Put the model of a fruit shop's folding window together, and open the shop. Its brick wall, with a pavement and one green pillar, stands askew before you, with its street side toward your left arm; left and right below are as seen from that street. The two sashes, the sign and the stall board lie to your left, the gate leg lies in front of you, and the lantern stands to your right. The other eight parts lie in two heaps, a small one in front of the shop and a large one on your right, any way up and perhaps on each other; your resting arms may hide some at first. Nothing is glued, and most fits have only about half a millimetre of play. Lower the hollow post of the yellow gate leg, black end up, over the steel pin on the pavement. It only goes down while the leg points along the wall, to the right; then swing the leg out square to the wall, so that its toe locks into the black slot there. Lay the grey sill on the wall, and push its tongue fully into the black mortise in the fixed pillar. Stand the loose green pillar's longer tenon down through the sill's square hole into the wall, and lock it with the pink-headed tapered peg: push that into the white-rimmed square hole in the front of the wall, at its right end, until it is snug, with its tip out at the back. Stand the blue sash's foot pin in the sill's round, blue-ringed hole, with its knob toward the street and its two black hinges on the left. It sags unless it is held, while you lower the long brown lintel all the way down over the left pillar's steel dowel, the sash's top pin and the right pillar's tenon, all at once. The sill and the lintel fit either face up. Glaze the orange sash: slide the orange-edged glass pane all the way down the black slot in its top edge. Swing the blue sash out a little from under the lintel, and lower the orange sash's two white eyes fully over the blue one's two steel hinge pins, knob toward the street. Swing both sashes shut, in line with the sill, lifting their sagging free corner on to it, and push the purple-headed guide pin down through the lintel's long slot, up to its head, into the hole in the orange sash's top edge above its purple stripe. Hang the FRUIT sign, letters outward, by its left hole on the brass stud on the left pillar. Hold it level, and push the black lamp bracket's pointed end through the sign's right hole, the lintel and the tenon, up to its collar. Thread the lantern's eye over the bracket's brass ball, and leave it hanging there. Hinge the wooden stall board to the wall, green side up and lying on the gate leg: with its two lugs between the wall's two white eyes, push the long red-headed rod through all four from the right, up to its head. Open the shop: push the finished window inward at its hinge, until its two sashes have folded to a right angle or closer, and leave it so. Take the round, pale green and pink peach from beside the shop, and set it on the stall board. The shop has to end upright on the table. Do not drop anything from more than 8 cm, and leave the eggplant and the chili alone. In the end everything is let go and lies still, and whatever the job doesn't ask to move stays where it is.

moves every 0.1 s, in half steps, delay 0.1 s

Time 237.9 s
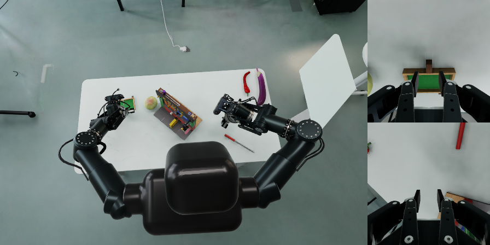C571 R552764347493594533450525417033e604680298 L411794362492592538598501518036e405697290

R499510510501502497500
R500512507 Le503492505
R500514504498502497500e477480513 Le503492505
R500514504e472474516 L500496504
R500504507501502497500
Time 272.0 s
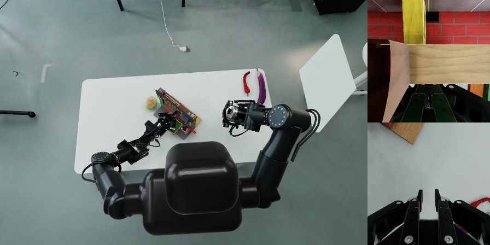C571 R551768349497595533518468593024e578655303 L488778357564516575576502435000e412728277

L524502518
L528502516
L532498516
L519496510
L513498506
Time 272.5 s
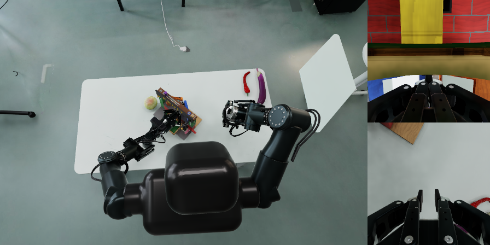C571 R551768349497595533518468593024e578655303 L495778361565516575576501435000e418731278

L510500506
L516498507e512510497
L516498507e514510496
L514500504
L510500501
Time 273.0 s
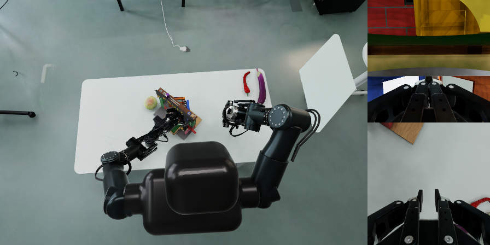C571 R551768349497595533518468593024e578655303 L498777363564515575576501435000e420733278

L508500502
L508500502
L510500501
L510498501
L510498501
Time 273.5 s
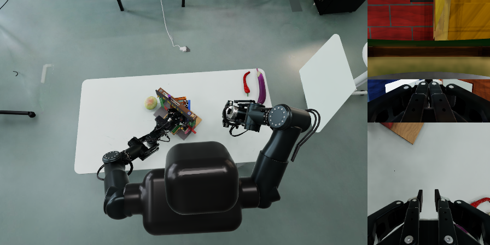C571 R551768349497595533518468593024e578655303 L500778363564515575576501435000e422733278

L510500501
L505500501
hold
hold
hold
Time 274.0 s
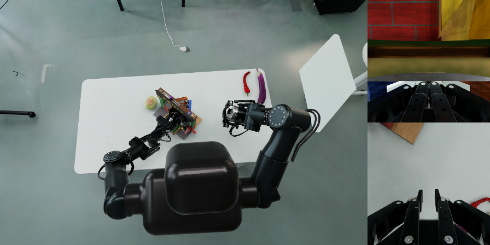C571 R551768349497595533518468593024e578655303 L502778363564516575576501435000e422733278

L484496479
L464494458
L448500447
L445500444
L446498443
L464500465
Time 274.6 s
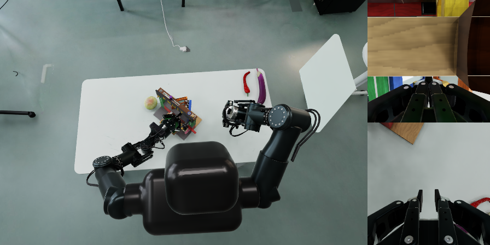C571 R551768349497595533518468593024e578655303 L494776354565515575575501434000e413731273

L458502476496500505500
L443500473494500506500
L437504474492498507500
L437510499489496509540
L437512523485496513540
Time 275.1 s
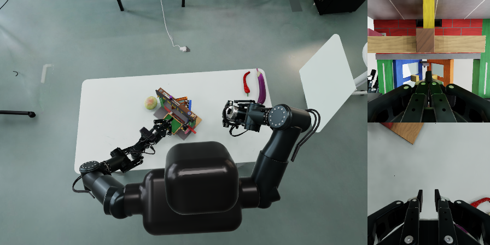C571 R551768349497595533518468593024e578655303 L481776346564521574576501435005e402725267

L430508536484494516540
L454500524492496509540
L453500523493496511540
L442508527486496515531
L429506537484496516515
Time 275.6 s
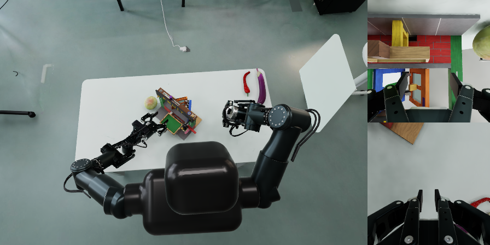C571 R551768349497595533518468593024e578655303 L467779352558538573578501437076e397718268

L451502528490496510505
L450502526490496510500
L442508527486496512500
L427506538487494517500
L452502525491496512500
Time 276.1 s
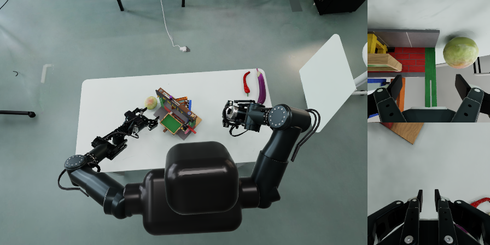C571 R551768349497595533518468593024e578655303 L453782358550553568579502439086e394711271

L455500526492496509500
L451506524487496510500
L450504526490494510500
L472500516495498507500
L491508517
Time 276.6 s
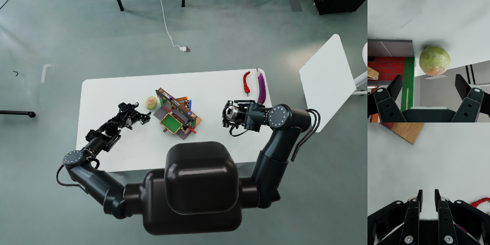C571 R551768349497595533518468593024e578655303 L442783364543564564581504442086e395708275

L502516520498500501500
L504516519
L505512513
L505510509
L507510508
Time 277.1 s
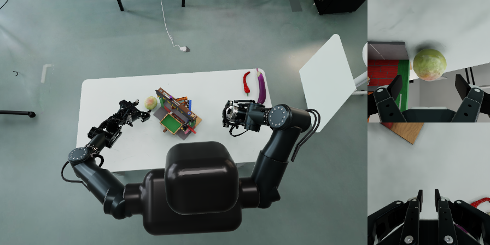C571 R551768349497595533518468593024e578655303 L441786368542565564581504442086e398710278

L506510510
L506508510
L508508509
L506506506
L504502502
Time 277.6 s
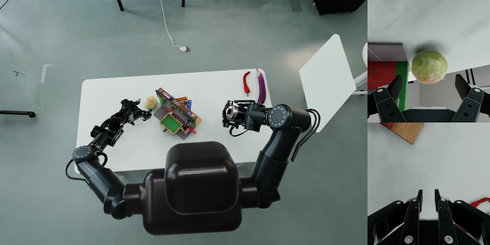C571 R551768349497595533518468593024e578655303 L443788370542565564581504442086e401712280

hold
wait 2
L506510510498500501500
L513522518
L518526524
L518524524
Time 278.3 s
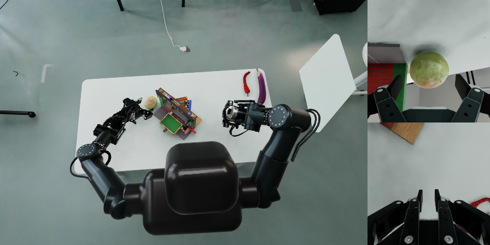C571 R551768349497595533518468593024e578655303 L444791373542565563581504442086e404714282

L511514515
L509512511
L508514514
L512514514
L511512512
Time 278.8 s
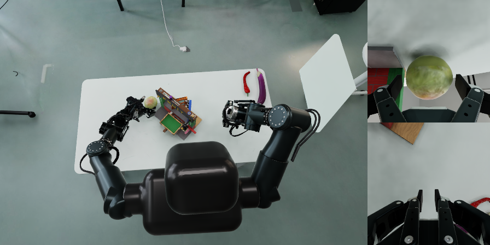C571 R551768349497595533518468593024e578655303 L447795377542565563581504442086e411717286

L508510509
L508508509
L506508510
L508510509
L507508508
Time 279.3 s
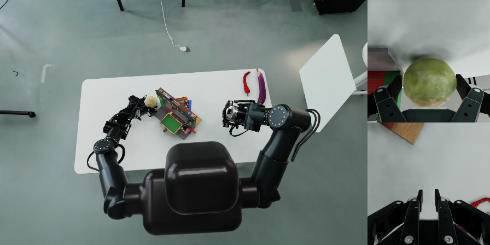C571 R551768349497595533518468593024e578655303 L449798379542565563581504442086e416719289

L504502502500500500464
L501500502501500502464
L500500500500500500473
L497500499500498500473
L497500499500498500473
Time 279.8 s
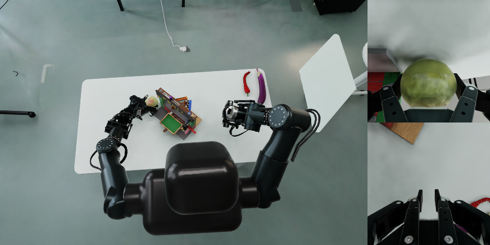C571 R551768349497595533518468593024e578655303 L450799380542565563581505442077e419720289

hold
hold
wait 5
L500478488
L499456475
L509442460
